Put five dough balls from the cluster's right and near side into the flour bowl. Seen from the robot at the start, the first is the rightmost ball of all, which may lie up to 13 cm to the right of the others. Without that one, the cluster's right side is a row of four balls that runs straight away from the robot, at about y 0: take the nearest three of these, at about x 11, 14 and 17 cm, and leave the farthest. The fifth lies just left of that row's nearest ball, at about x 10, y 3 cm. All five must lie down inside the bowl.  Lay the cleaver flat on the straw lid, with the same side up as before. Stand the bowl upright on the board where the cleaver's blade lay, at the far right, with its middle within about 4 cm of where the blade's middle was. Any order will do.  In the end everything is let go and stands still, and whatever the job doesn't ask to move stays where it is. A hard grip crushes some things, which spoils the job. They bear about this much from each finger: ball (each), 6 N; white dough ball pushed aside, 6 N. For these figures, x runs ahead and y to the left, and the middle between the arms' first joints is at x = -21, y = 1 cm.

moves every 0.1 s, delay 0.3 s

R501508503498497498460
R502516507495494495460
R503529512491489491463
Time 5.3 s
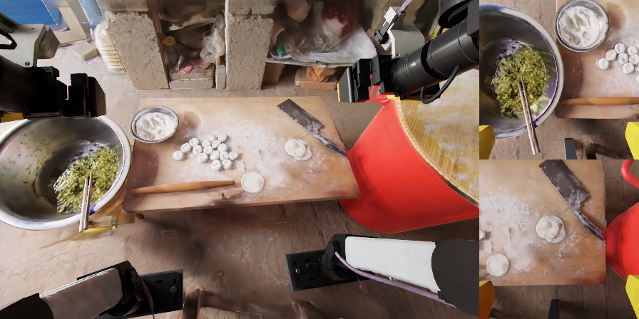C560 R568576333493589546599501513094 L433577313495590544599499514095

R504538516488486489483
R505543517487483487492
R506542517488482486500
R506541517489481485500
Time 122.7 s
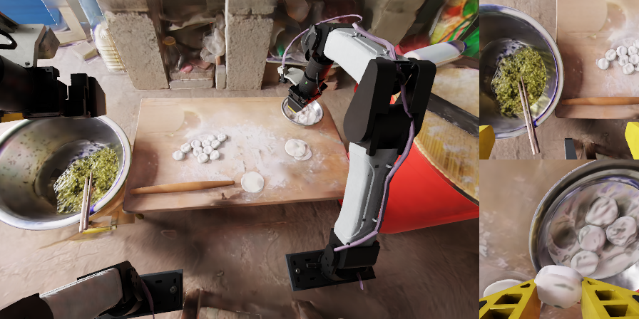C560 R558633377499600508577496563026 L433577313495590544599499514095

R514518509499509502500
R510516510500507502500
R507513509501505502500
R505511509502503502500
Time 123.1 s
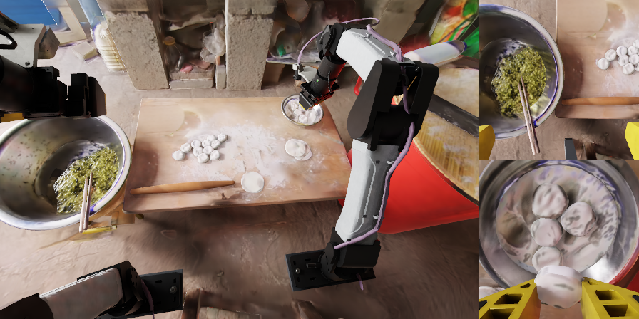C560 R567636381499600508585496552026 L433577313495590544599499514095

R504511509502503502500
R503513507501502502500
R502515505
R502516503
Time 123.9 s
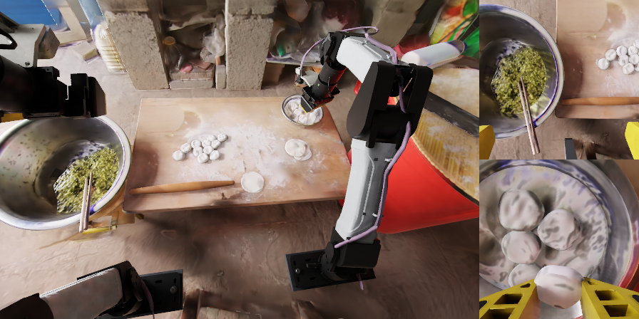C560 R571641384499600509587496549026 L433577313495590544599499514095

R500509500
R500509499
R500509499
R500508499
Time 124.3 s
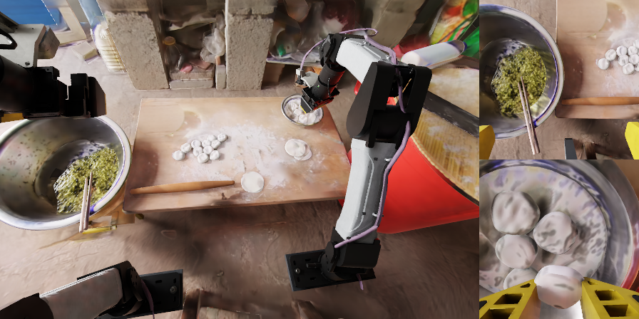C560 R571642384499600510587496548026 L433577313495590544599499514095

R500505500
R499502500
hold
hold
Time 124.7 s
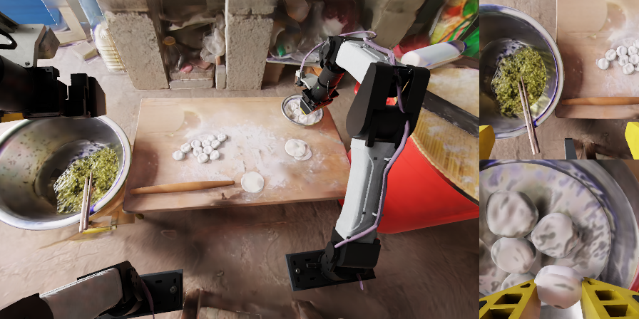C560 R571644384498600509588497548026 L433577313495590544599499514095

hold
R500499500500500500507
R500499500500500500507
hold
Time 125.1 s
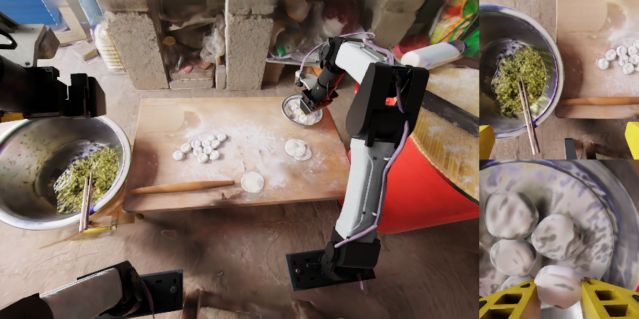C560 R571645384498600508588498548026 L433577313495590544599499514095

hold
hold
hold
R500483500
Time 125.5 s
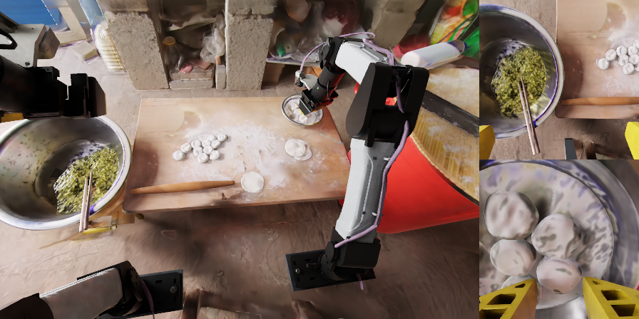C560 R571645384498600508588498548033 L433577313495590544599499514095

R500466500
R496451490506500500500
R492445478511500501500
R486447459516500502500
R483440461525501503500
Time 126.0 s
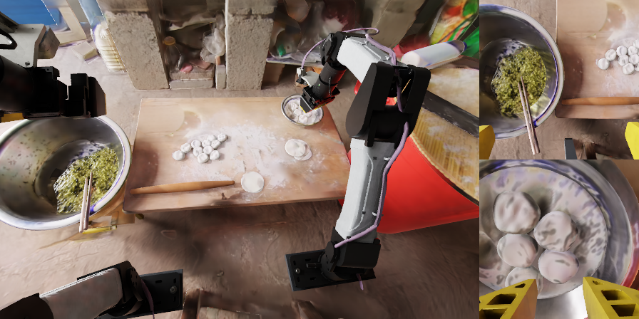C560 R571640385498600509588498548033 L433577313495590544599499514095

R483444472530500503500
R481451482530500503500
R486467499523500502500
R491480508515500501500
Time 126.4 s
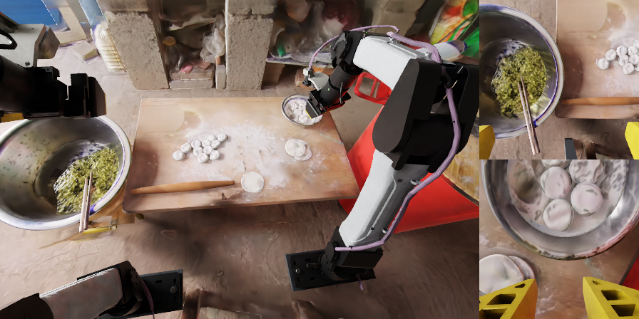C560 R569629367496599516588496546033 L433577313495590544599499514095

R495487514510500501500
R497490510507500501500
R497492507505499500500
R497492505505499500500
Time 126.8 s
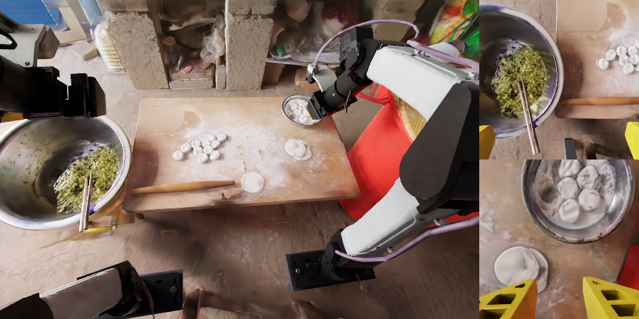C560 R566621362495594533589489545033 L433577313495590544599499514095

R497493504504499500500
R498494502503499500500
R498493501
R499494500
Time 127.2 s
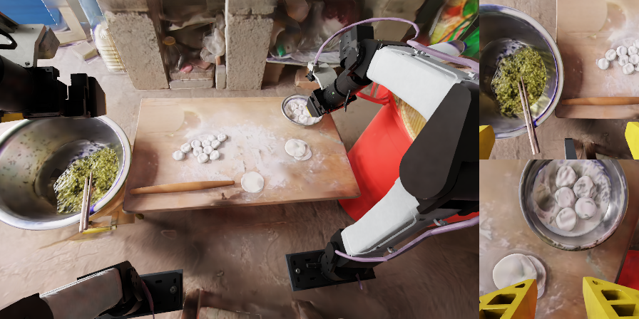C560 R565620364494593536589488545033 L433577313495590544599499514095

R500496500
hold
hold
hold
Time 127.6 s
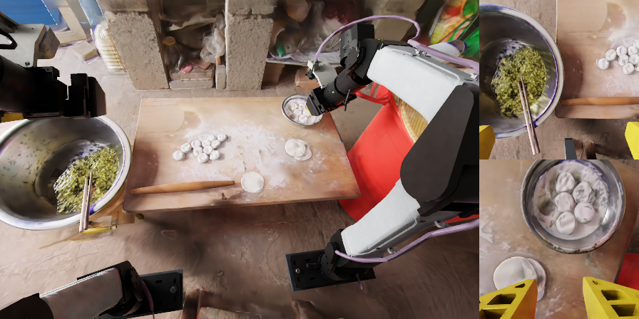C560 R565619365494592538588487545033 L433577313495590544599499514095

hold
hold
hold
hold
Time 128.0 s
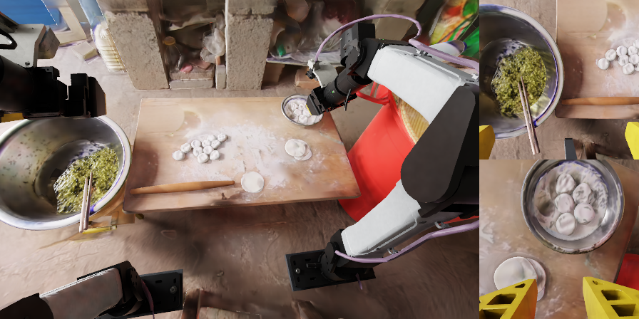C560 R565618365494592539588487545033 L433577313495590544599499514095

hold
hold
hold
hold
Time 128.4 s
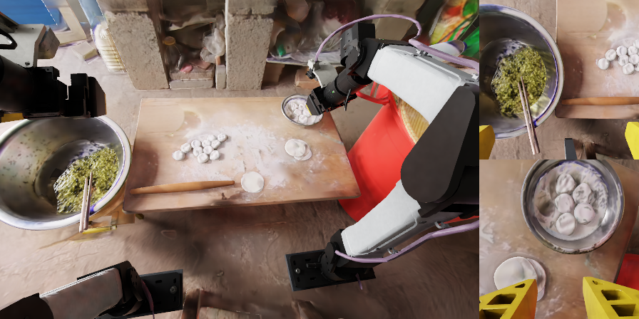C560 R565618365494592539588487545033 L433577313495590544599499514095

hold
hold
hold
hold
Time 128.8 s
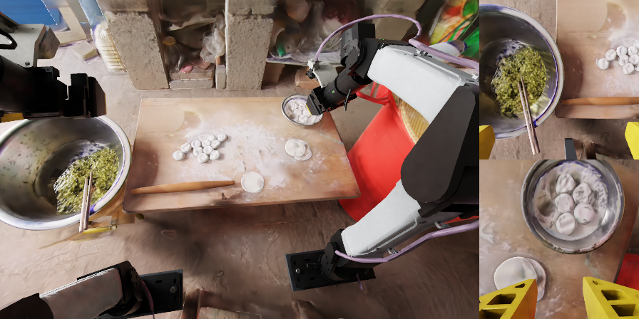C560 R565618365494592539588487545033 L433577313495590544599499514095

done
